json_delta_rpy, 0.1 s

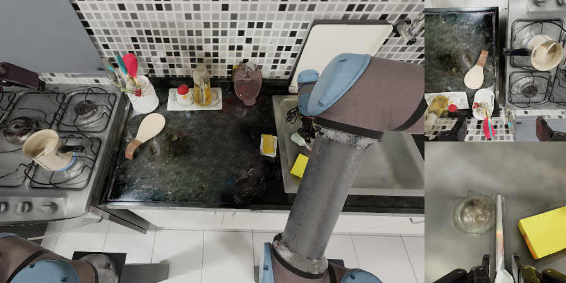R 571 -453 71, -35 -29 -89, -65 76 1, 31. L 376 385 603, 45 -1 -89, 3 100 1, 88. Camera 64 -28 944, 48 2 -88, 3 -100 -1

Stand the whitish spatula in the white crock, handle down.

{"right": {"position": {"x": -0.7, "y": -1.0, "z": -4.7}, "grip": 0.36}}
